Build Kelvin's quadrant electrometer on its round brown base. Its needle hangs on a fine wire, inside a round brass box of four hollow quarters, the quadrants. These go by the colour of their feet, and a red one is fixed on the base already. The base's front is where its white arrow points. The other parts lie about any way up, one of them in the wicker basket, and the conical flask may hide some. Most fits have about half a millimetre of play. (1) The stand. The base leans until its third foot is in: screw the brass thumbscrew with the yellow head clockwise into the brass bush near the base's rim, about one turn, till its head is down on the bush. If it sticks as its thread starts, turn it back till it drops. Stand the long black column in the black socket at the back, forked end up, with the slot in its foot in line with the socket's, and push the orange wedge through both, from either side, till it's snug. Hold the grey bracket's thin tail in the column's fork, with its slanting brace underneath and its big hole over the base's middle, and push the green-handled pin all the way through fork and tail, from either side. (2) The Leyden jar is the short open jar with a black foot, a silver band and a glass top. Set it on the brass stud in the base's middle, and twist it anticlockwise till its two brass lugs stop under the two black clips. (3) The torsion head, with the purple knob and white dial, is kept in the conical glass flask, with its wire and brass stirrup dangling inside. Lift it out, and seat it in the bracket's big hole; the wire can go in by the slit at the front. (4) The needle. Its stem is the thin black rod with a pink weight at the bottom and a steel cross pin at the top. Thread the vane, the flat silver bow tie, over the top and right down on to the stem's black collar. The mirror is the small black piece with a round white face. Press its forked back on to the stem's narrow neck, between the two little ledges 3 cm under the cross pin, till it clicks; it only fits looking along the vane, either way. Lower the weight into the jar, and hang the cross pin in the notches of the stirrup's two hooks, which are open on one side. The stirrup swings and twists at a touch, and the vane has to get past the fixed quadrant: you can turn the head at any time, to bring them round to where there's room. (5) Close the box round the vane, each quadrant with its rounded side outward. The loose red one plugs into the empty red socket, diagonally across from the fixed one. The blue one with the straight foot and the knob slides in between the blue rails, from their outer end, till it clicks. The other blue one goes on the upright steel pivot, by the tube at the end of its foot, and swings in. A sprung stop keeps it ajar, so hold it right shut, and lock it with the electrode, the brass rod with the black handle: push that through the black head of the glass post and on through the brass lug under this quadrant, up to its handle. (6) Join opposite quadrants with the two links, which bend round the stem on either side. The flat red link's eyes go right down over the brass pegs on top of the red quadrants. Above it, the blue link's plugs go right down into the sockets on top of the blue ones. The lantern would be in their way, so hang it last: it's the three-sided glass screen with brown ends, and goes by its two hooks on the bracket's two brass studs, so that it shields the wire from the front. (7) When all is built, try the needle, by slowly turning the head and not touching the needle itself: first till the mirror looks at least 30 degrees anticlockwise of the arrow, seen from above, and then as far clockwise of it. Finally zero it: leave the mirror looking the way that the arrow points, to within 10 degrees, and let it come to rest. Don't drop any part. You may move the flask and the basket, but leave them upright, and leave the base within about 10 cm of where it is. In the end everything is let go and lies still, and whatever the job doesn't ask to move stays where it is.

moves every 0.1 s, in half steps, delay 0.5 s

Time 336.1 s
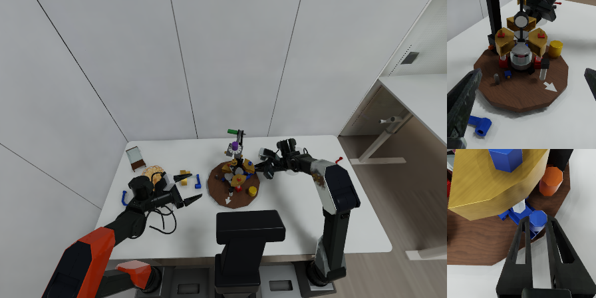C552 R528692368423560522529501596014 L471661332586519548549499413091

hold
hold
R488500491
R479500487
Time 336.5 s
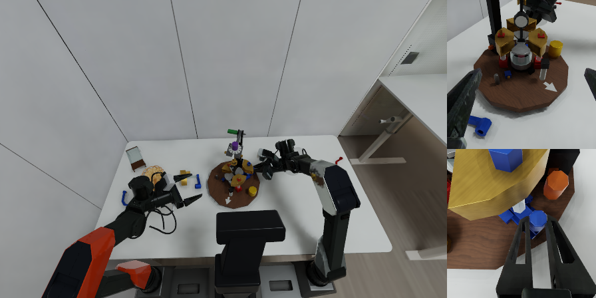C552 R527692367424560522529501596014 L471661332586519548549499413091

R473500482
R473500482500496502490
R481500489
R484500491
R490500493
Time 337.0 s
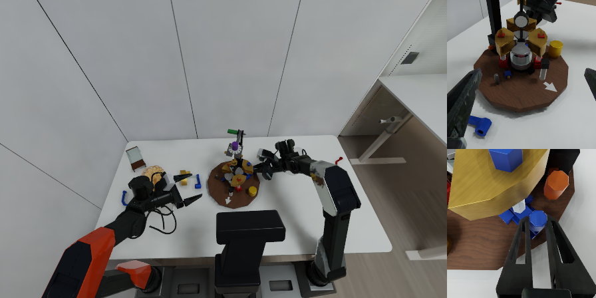C552 R526692367424561523530501595014 L471661332586519548549499413091

R488500493500500502490
R486500491
R490500493
R490500493500498502490
